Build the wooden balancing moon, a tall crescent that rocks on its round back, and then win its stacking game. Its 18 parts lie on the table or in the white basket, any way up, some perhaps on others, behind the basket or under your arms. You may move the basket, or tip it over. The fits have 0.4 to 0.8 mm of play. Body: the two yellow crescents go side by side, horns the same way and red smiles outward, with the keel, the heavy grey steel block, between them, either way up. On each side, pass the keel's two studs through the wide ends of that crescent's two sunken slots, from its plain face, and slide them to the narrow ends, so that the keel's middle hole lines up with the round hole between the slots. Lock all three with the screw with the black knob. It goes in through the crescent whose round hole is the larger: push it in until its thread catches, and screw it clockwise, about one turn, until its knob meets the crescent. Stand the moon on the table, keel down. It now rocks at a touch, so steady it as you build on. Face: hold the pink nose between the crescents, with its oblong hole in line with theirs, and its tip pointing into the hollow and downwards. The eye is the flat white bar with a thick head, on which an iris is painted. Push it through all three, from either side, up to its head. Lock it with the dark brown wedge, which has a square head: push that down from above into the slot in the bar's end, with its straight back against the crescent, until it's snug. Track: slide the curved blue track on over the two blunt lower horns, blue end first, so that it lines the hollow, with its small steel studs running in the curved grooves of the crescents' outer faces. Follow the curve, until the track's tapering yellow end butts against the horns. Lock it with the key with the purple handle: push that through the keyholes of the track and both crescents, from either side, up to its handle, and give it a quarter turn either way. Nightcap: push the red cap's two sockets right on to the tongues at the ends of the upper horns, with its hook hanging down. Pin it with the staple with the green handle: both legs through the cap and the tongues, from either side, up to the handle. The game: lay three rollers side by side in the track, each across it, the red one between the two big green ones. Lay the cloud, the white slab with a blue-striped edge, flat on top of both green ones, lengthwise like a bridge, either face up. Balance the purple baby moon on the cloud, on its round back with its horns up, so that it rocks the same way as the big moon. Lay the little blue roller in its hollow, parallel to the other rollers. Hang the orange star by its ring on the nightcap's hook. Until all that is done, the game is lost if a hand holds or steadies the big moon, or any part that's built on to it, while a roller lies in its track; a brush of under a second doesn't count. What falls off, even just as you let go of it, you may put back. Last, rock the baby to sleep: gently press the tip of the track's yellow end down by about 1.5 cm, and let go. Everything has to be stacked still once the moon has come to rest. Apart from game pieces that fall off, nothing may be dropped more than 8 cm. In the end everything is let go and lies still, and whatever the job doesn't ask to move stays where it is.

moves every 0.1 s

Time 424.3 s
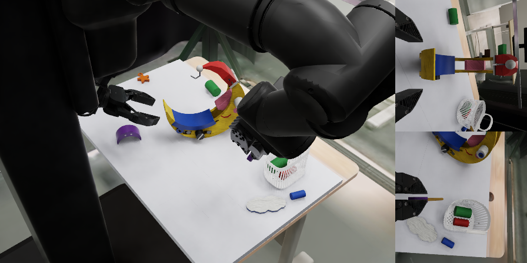C543 R537684426510587549576525440011e540563339 L473698481586547520523499403083e383614518

L514506506
L512505504
L508503503
L506502503
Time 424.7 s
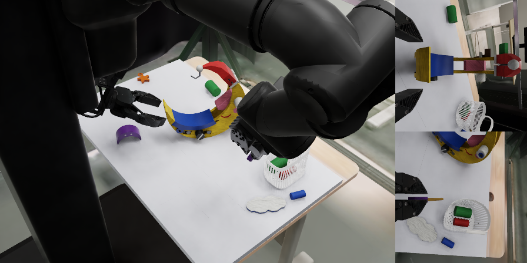C543 R537684426510587549576525440011e540563339 L478701482586547520523499403083e386616518

L506503503
L508503502
L508503503
L508503503
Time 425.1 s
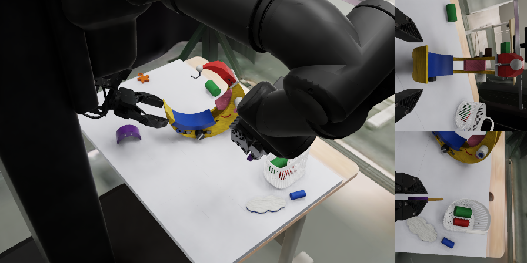C543 R537684426510587549576525440011e540563339 L480702483586547520523499403083e387617517

L506502503
L503501502
hold
hold
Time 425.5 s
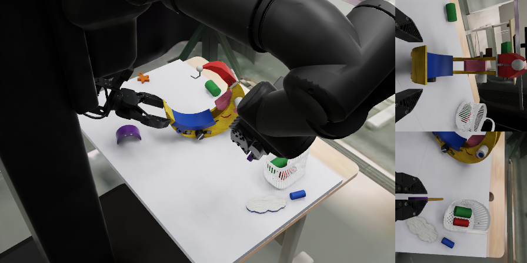C543 R537684426510587549576525440011e540563339 L481703483586547520523500403083e387617517

L502499501
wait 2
L501499500500500500460
L501499500500500500460
L501499500500500499460
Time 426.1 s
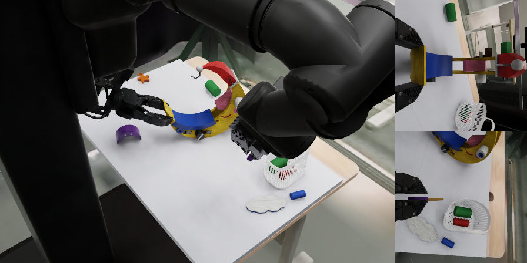C543 R537684426510587549576525440011e540563339 L481702483586547520523499403061e388617517

L500500500500500499460
L500500500500500500460
L500500500500500500460
hold
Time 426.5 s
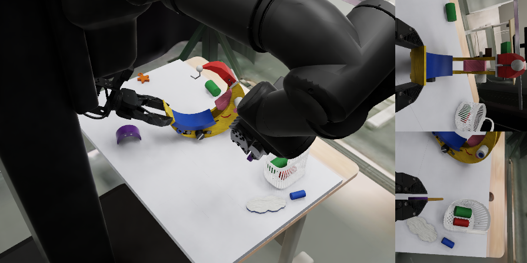C543 R537684426510587549576524440011e540563339 L481702483586547520523499403061e388617516

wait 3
L499502500501500498490
L497504499502499495490
L496505498502499494490
L496505498502499495490
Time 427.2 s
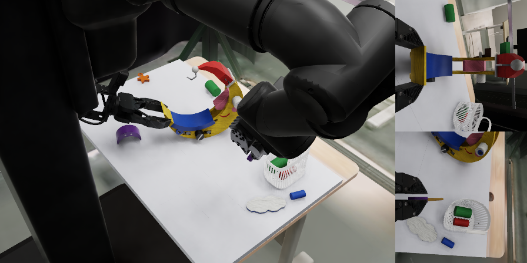C543 R537684426510587549576524440011e540563339 L480704483588541522524500403061e388620513

L496505498502499495490
L497504499501499496490
L499502500
hold
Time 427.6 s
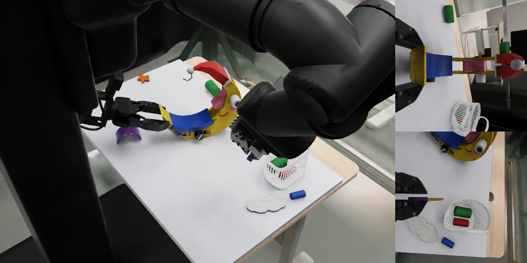C543 R537684426510587549576524440011e540564339 L479705482590536523525500403061e390622509

hold
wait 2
R492505504504495494490
R485510509507490489490
R475516508507490490490
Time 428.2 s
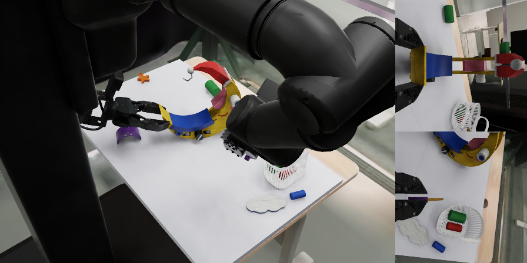C543 R535686429515582556585518450011e539569339 L479705482590536523525500403061e390622509

R477515508507490490490
R477515508507490490490
R478514509507490489490
R478515509507489489490
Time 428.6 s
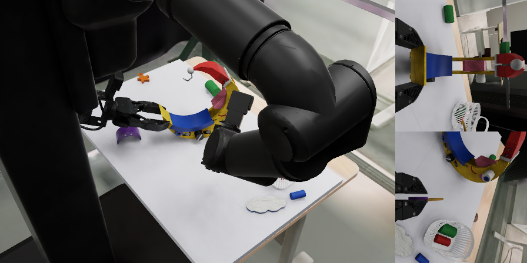C543 R527691433519572567594507466011e534580339 L479705482590536523525500403061e390622509

R479515509507489490490
R480515509507490489490
R479514510508490489490
R478514510508490489490
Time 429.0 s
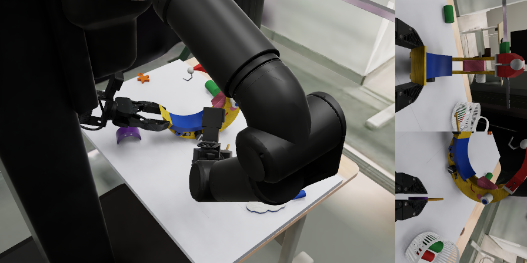C543 R520696437519562577598495480011e530590340 L479705482590536523525500403061e390622509

R480514509507490489490
R480514509507489489490
R481514510508489489490
R482514511508490488490
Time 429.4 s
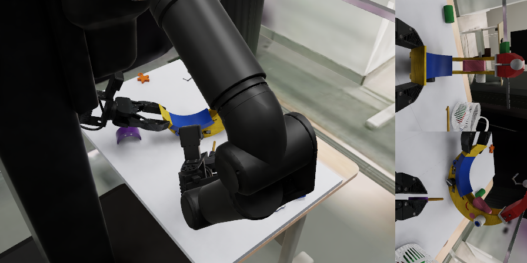C543 R511702441515548587597476497011e523602344 L479705482590536523525500403061e390622509

R482513512508490488490
R481513512507489489490
R482513512507489488490
R483513512508489488490
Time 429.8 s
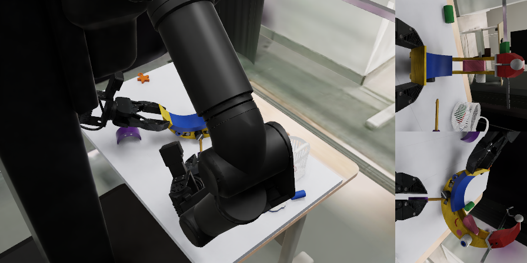C543 R503707445507536593591459509011e517612351 L479705482590536523525500403061e390622509

R482513513508489488490
R491508509504494493490
R492506508504495495490
R489507507505493493490
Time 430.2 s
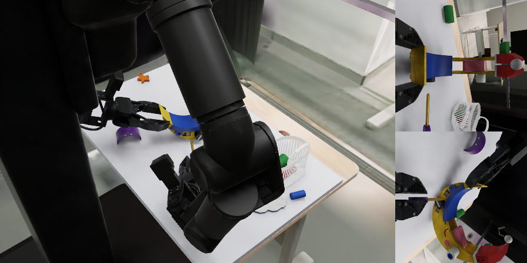C543 R499710447502529596585449514011e515618358 L479705482590536523525500403061e390622509

R488508509505494493490
R494504507503497496490
R494503506502497497490
R494503505503496496490
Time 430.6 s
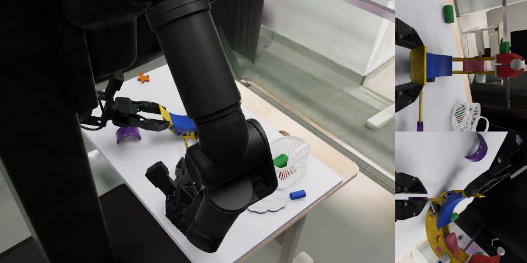C543 R495712449497524597579441517011e512622364 L479705482590536523525500403061e390622509

R493503506503496496490
R494503506503496497490
R494503505503497497490
R494503506502497496490
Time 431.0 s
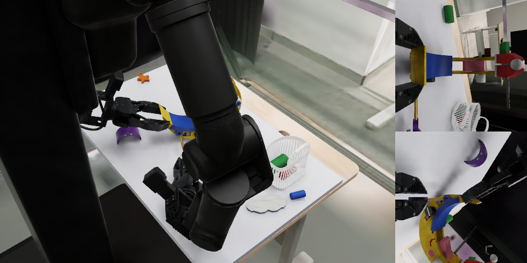C543 R493714450493520598574436519011e511625369 L479705482590536523525500403061e390622509

R495502505501497498490
R498500503
R499500502
R498499502
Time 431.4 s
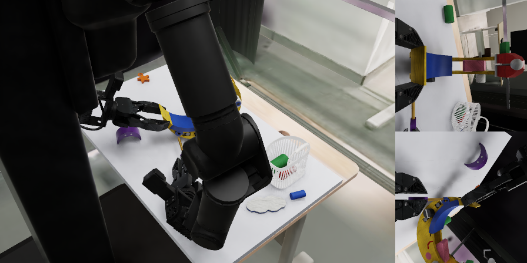C543 R492714451492520598573435520011e511626371 L479705482590536523525500403061e390622509

R499499503
R499499502
R499499502
R499499502
R499499502
hold
R499499502
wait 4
R500500504
R501500507
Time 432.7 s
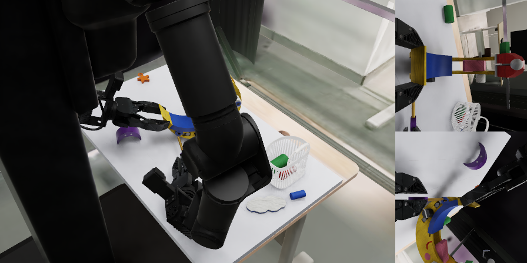C543 R492714452491520598573435520011e511626371 L479705482590536523525500403061e390622509

R502500508501501499490
R503499507
R502499504
R502500502
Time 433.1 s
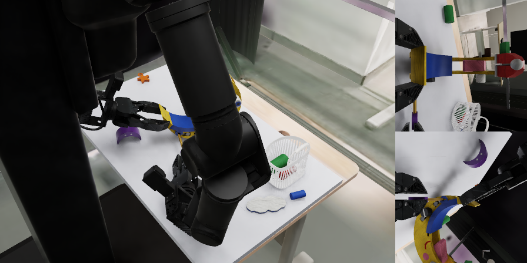C543 R493714454492519598573434519011e511626372 L479705482590536523525500403061e390622509

hold
hold
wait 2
R501499501
R501498500
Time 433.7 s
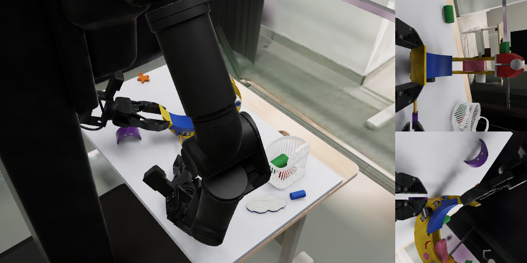C543 R493714454492519598573434519011e511626372 L479705482590536523525500403061e390622509

hold
R502501499
R501501499
hold
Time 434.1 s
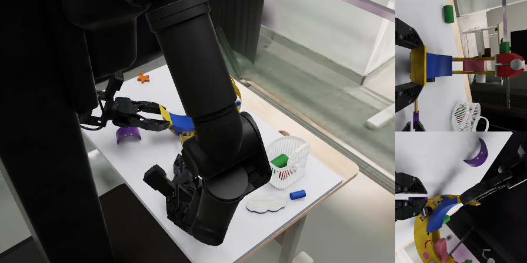C543 R493714454492519598573434519011e511626372 L479705482590536523525500403061e390622509

R500501499
R501502498
hold
hold
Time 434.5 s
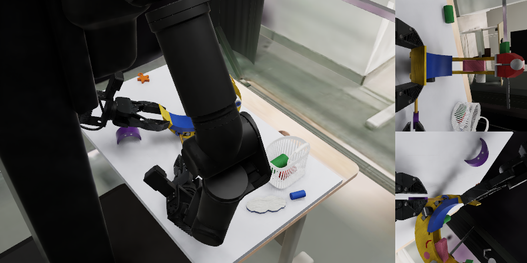C543 R493714454493519598573434518011e511626372 L479705482590536523525500403061e390622509

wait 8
R498500504
R498500507
R498500508
R500500508
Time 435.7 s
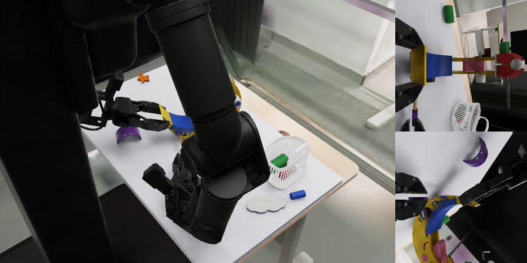C543 R492714456492519598573434519011e510627373 L479705482590536523525500403061e390622509

R499500508
R498500509
R498500508
R498499506 L499500497
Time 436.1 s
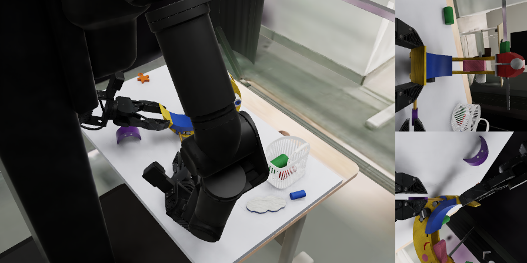C543 R492715457493519598573434518011e510627373 L479705483590536524526500403061e390622509

R498499505 L499500496
R498499505 L499500496
R498499505 L499500496
R498499505 L499500496
R498499504 L499500496
R498499504 L500499496
R498499505 L500499496
R498499505 L500500496
R498499504 L500500496
R498499504 L500499496
R498499505 L500499496
R498499505 L500500496
R499499504500499496490 L500500496
R501500504501498493490 L500499496
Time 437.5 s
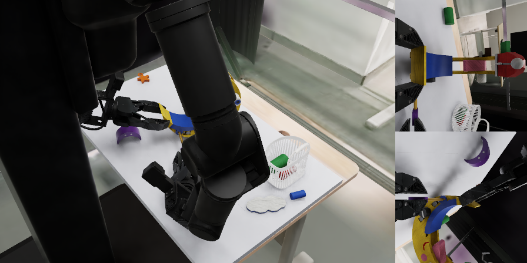C543 R492715457493520598570431519011e510626373 L479705483590536524526501403061e390622509

R500499504501499496490 L500499496
R500499504 L500499496
R499499504 L500499496
R499499504 L500499496
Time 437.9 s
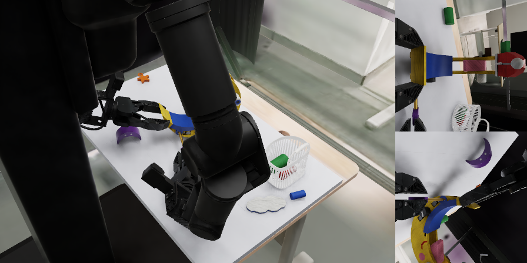C543 R493715457492519598568429519011e511626373 L479705483590536524526501403061e390622509

R500499504 L500499496
R500499504 L500499496
R499499504 L500499496
R499499504 L500499496
R500499504 L500499496
R500499504 L500499496
R499499504 L500499496
R499499504 L500499496
R500499504 L500499496
R500499504499500506490 L500499496
R500499504497500512490 L500499496
R500499504498500507490 L500499496
R500499504 L500499496
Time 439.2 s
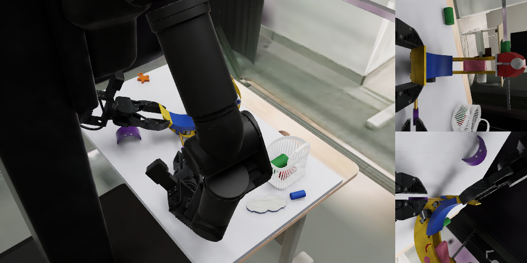C543 R493715457491521597575437521011e511626373 L479705483590536524526501403061e390622509

R499499504 L500499496
R499499504 L500499496
R499499504 L500499496
R500499504 L500499496
R499499504 L500499496
R499499504 L500499496
R499499504 L500499496
R499499504 L500499496
R499499504 L500499496
R499499504 L500499496
R499499504 L500499496
R499500504502500496490 L500499496
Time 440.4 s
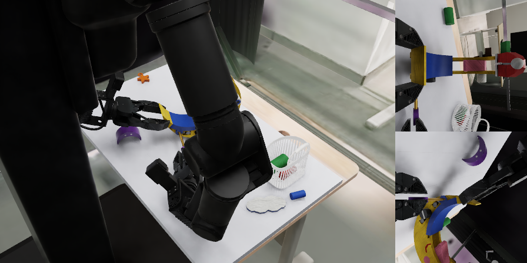C543 R493715457491521597574436521011e511626373 L479705483590536524526501403061e390622509

R499500504503500492490 L500499496
R499500504503500490490 L500499496
R499499504503500490490 L500499497
R499499504501500495490 L500499497
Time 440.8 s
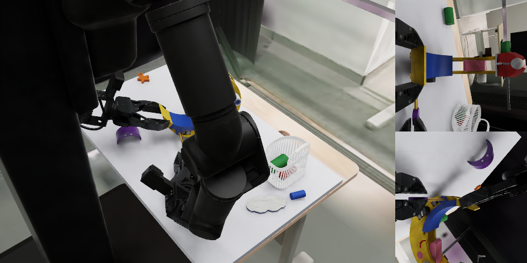C543 R493715457493519598565426519011e511626373 L479705483590536524526501403061e390622509

R499499504 L500499496
R499499504 L500499496
R499499504 L500499497
R499499504 L500499497
R499499504 L500499496
R499499504 L500499496
R499499504 L500499497
R499499504 L500499497
R499499504 L500499496
R499499504 L500499496
R499499504 L500499497
R499499504 L500499497
R499499504499500506490 L500499496
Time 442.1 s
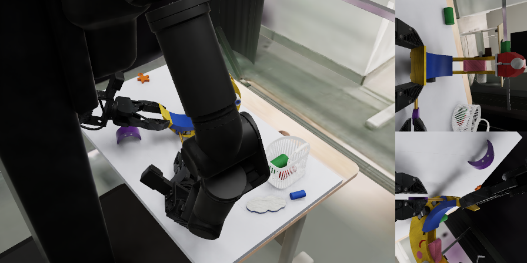C543 R493715457493519598566427519011e511626372 L479705483590536524526501403061e390622509

R500499504498500511490 L500499496
R500499504497500513490 L500499497
R500498504497500514490 L500499497
R499499504498500508490 L500499496
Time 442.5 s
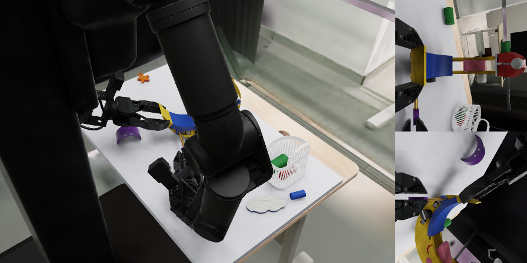C543 R493715457489522597578441522011e511626373 L479705483590536524526501403061e390622509

R499499504 L500499496
R499499504 L500499497
R499499504 L500499497
R499499504 L500499496
R499499504 L500499496
R499499504 L500499497
R499499504 L500499497
R499499504 L500499496
R499499504 L500499496
R499499504 L500499497
R499499504 L500499497
R499499504 L500499496
R499499501501500497490 L500499496
